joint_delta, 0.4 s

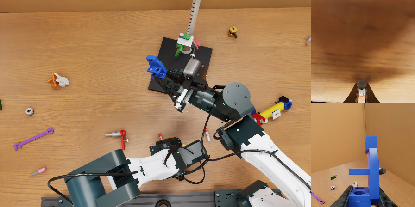R joints 30 72 42 33 -31 5, 306 20 339, 50 86 5, 86 -50 -5, 25. L joints -67 105 49 -29 -31 101, 197 11 14, 50 13 -86, -24 97 0, 7. Camera 34 43 928, 32 -1 -95, -3 -100 0

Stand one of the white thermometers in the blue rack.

R500500500500500500475 L522443502448522510493
